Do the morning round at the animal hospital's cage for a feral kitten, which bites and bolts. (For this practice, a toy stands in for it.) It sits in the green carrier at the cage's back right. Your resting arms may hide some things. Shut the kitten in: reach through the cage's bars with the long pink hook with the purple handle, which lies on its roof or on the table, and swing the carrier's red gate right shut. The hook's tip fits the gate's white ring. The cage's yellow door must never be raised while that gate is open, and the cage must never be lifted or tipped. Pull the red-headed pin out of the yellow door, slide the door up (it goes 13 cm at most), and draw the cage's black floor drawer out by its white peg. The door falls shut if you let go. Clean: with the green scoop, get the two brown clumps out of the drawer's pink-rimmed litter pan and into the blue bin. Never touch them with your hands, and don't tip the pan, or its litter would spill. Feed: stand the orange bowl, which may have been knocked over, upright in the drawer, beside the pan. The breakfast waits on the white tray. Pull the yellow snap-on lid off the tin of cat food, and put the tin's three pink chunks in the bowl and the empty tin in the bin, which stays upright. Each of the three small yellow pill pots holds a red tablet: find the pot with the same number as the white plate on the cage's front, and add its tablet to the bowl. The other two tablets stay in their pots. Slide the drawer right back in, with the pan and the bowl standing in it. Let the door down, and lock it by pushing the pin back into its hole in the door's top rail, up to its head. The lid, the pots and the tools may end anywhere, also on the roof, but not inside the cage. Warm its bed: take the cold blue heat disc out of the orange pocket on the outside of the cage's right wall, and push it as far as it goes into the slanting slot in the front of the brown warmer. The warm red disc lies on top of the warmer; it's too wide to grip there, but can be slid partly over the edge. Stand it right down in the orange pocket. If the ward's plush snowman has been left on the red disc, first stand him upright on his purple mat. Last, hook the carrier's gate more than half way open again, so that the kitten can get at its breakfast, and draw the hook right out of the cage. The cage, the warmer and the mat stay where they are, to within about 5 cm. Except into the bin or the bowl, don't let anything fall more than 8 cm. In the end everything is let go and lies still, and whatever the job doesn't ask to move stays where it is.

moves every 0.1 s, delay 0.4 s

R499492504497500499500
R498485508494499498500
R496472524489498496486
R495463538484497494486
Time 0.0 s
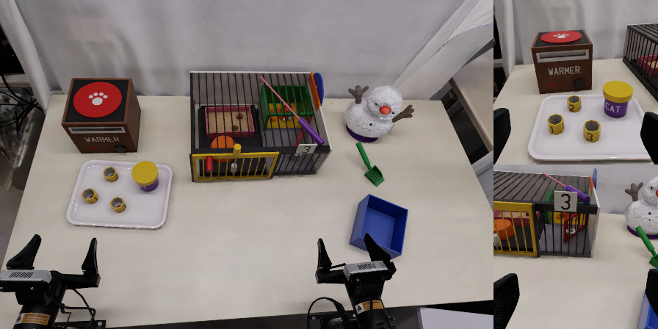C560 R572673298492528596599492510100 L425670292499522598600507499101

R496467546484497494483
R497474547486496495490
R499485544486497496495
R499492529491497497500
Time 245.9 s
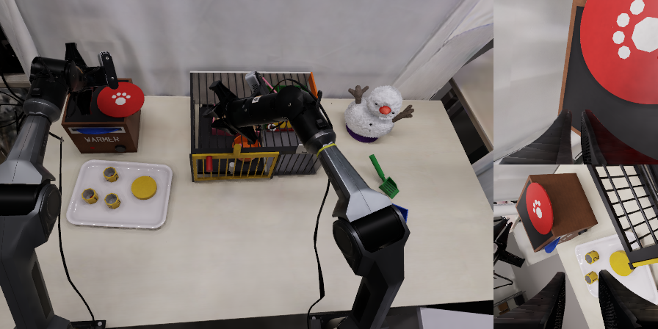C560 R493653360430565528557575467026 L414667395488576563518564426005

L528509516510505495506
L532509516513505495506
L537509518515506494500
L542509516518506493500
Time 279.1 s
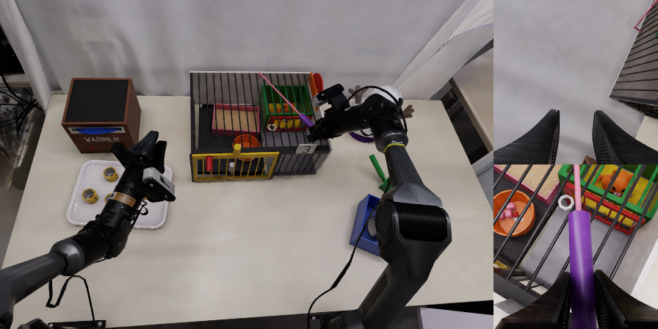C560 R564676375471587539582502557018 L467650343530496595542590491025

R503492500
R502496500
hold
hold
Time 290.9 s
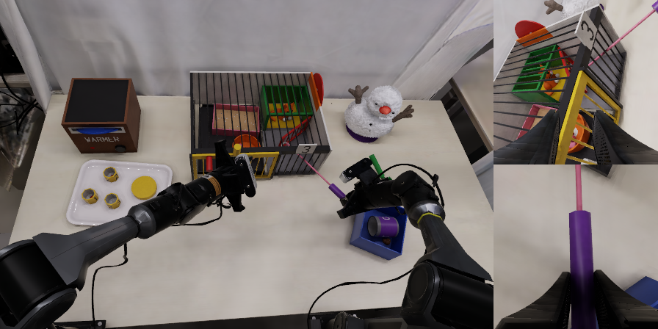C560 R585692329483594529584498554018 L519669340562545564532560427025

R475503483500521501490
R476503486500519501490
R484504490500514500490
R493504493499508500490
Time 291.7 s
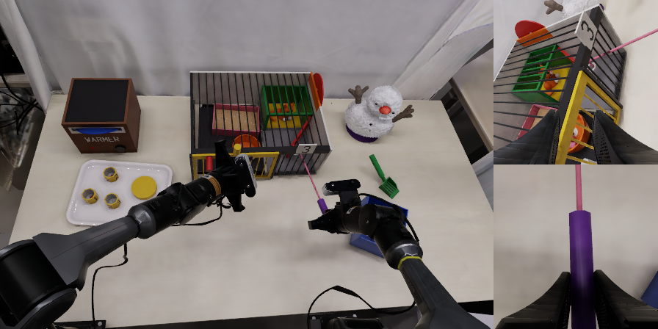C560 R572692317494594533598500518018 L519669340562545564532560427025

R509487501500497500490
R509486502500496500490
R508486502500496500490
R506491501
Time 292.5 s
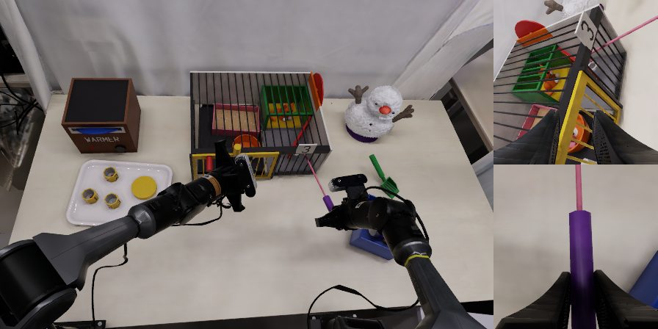C560 R575687317493594532597499523018 L519669340562545564532560427025

R502498496 L492500500497498499500
R502497493 L485500501495496498500
R500497485500501500490 L472495503493493497500
R498498478500503500490 L461489506493490496500
R497499473499504501490 L458486507493488496500
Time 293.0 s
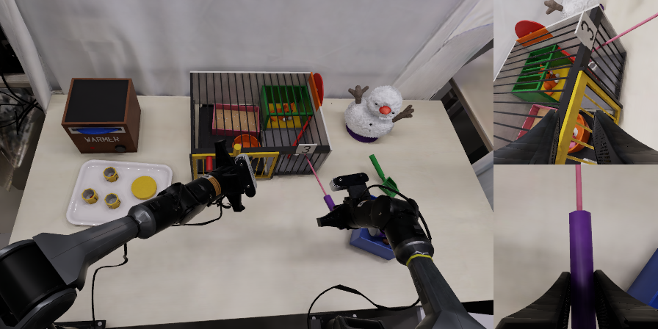C560 R575686317493594532597499524018 L519669340562545564532560427025

R498500471498504501490 L456486505494487496500
R500500470497503500490 L455487503493487495500
R501501469497503500490 L455488502493487495500
R504501469498502499490 L454488501493487494500
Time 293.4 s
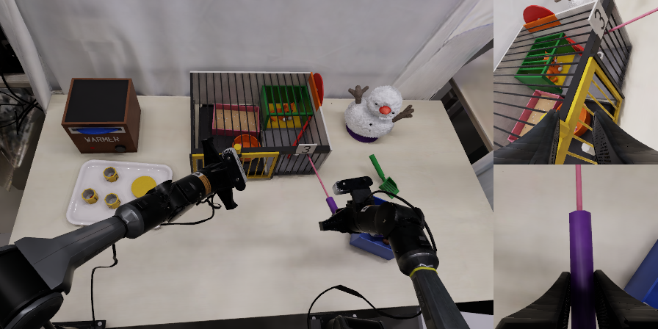C560 R575684314493594535597499523018 L511667341559547566540554426025

R505501469 L453488500493486494500
R506500469 L454489499493487494500
R511509480496503496490 L454490497493487494500
R516518490494507493490 L454491495494487494500
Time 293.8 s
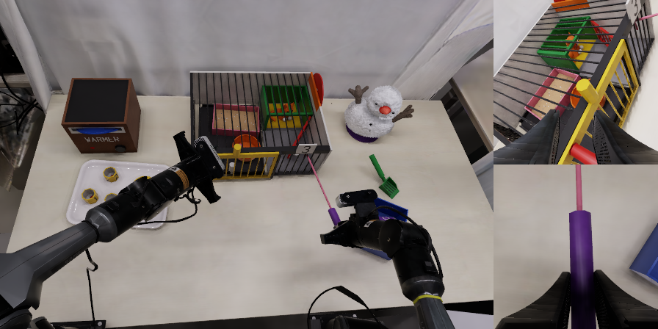C560 R575682305493594534598500520018 L497662342551548571553547430025

R520523498493510491490 L454492494495487494500
R521524508495511488490 L454492493495487494500
R521524514497510487490 L454493491496487494500
R520523518499509487490 L455493490496487494500
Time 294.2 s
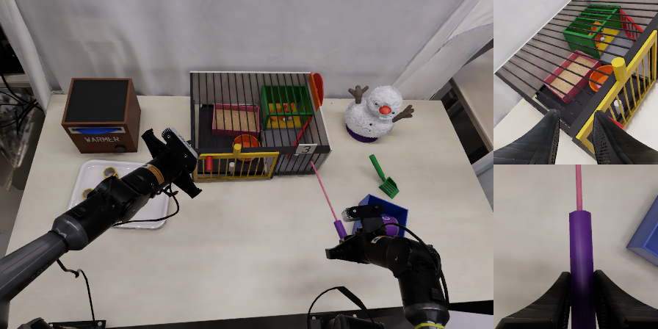C560 R578682298496594534599498517018 L483657342543550576567538437025

R514522527502508487490 L456494489496486495500
R508521535504507488490 L456495488496486495500
R504519540507506489490 L456496487496485494500
R499517543509505492490 L457497485496486495500
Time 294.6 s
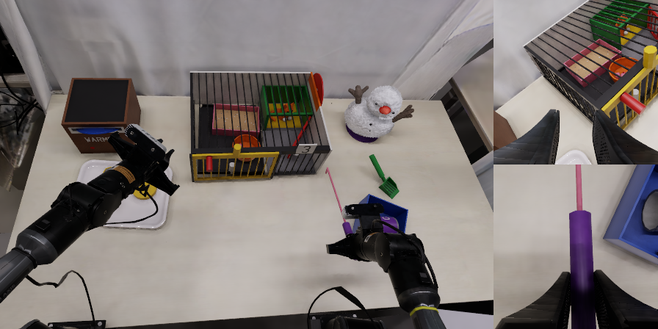C560 R584688300511595529599486506018 L468654340535550579579530446025

R494514546510504494490 L459498484497486495500
R491513547511504496490 L459499484497486495500
R492509533508502498490 L471500488498490497500
R491512531508503499490 L472501487498490497500
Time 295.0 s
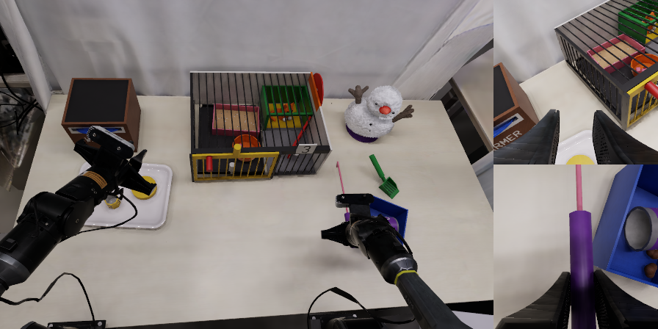C560 R587695310527592530596473496018 L455651336526551582588523459025

R490516533508504500490 L470501485497488496500
R488520539510506501490 L463501482497486496500
R490514529507503501490 L473502486498490497500
R492518519505502501490 L472503484498489497500
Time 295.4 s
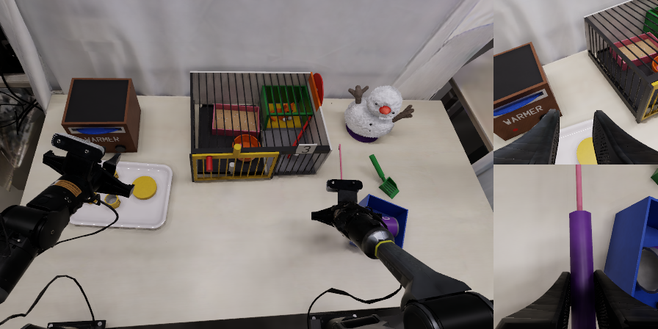C560 R585699323532587538595470488018 L443650331517551584594517471025

R495525511 L469503480497487496500
R496528508502501501490 L468503479497486496500
R496524505 L466504477497485496500
R497519501 L467505476497485497500
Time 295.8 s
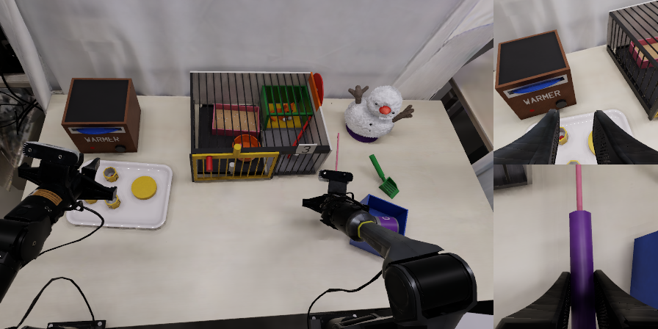C560 R582704333533584543594473480018 L434649327508552585598513483025

R498516497 L470506477497486497500
R499513495 L480506484498490498500
R499509494 L483506486498492499500
R499507494 L485505487498492499500
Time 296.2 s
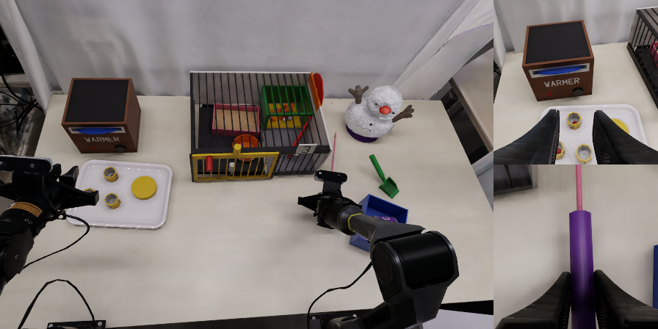C560 R581710337533583546594475478018 L424649320498554584600507498025

R500506494 L485505486498493499500
R500506494498499499490 L487505488499493499500
R500506494498499498490 L489505489499495499500
R500505495 L491505491499495499500
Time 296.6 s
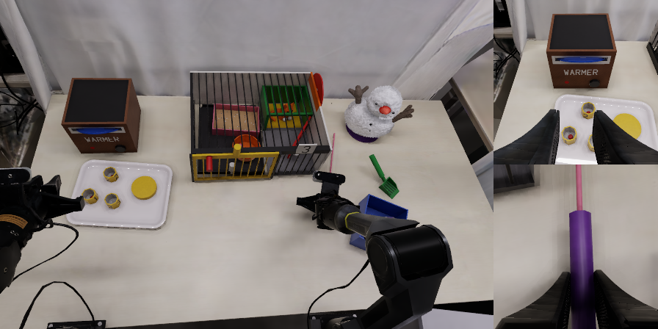C560 R581712337532583546594476477018 L419649315491555583600505508025

R500503497 L491504491498495500500
L492504491498496500500
L492504492498496500500
R502499500500500499539 L494503494
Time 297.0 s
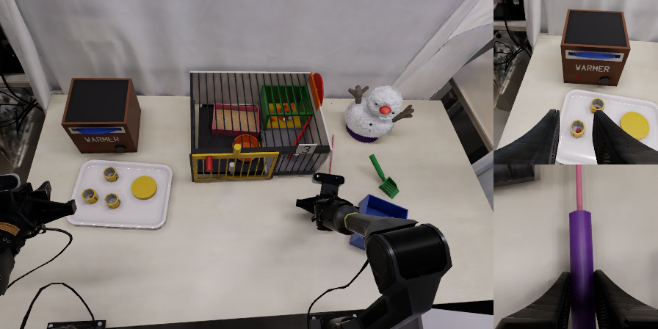C560 R580714336532583545594475478018 L414650312485556582599503516025

R502499500500500500539 L497503496
R501499500500500500531 L498503497
R500500500500500500511 L498503498
L498503498
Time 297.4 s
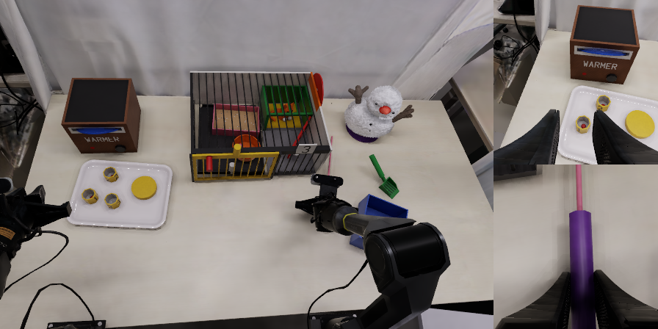C560 R580714336533583545594474479021 L412650310482557580598502520025

L499502498
L499501499
hold
hold
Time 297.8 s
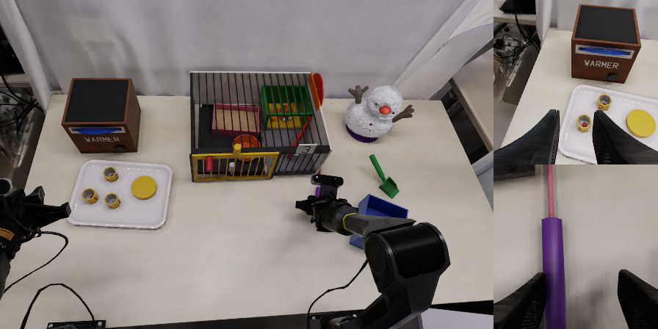C560 R580714336533583545594474479056 L412650309482557580598502521025

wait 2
R496490494
R492479489
R488471484
R487469482
R496459482502500503500
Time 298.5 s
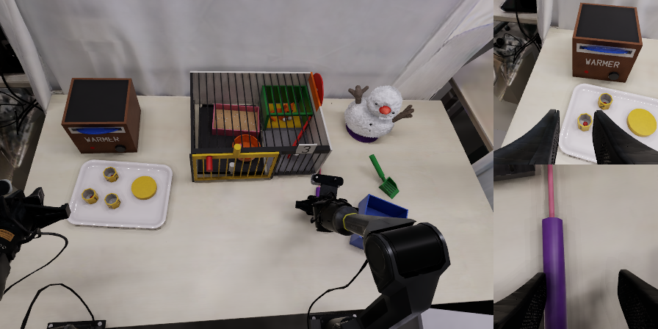C560 R580714336533583545594474479056 L412651309481557580598502521025

R506449483505500506500
R510441482508498509500
R511439480510498510500
R509439479512495510500
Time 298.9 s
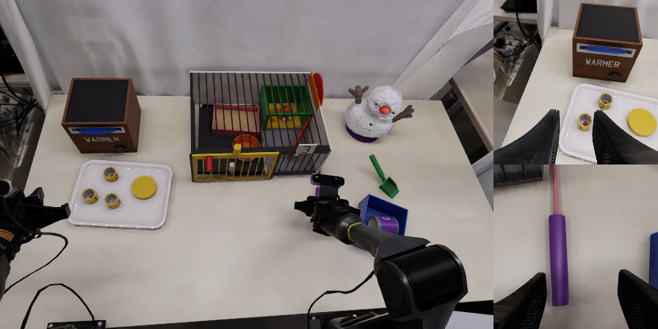C560 R577705331533582546594474479056 L412651309481557580598502521025

R506439479515494510500
R504438480517493508500
R502437482520493506500
R502435483522494503500
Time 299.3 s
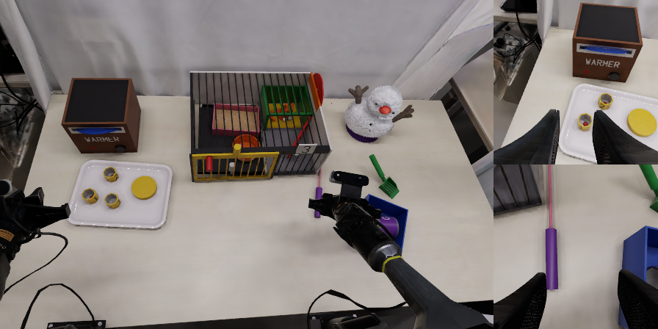C560 R580685326525580555597485479056 L412651309481557580598502521025

R502432484523494501500
R500451491517496500500
R498470497510497499500
R499484501506500500500
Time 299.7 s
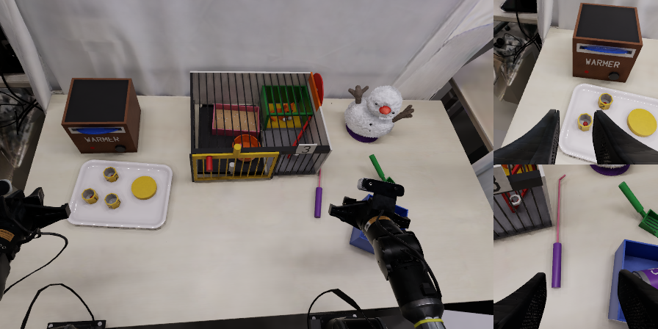C560 R583666318514571569598497483056 L412651309481557580598502521025

R500489503504500500500
R501489504504500500500
R500489504504500500500
R500490503504500500500
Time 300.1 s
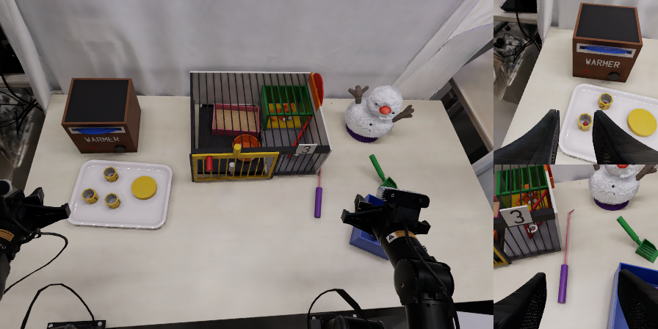C560 R583654314510561579599500487056 L412651309481557580598502521025

R500493503503501500500
R500496502
R501497502
hold
